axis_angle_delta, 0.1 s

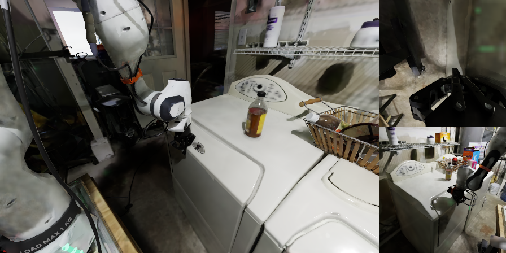R 461 -16 -99, -1 0 -100, 97 -26 -1, 0. Camera 112 -386 356, 62 58 -52, 66 -75 -4

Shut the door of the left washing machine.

position: 0.7 -0.6 0.2; rotation: -0.29 -0.95 -0.14 0.6; gripper: 0.0
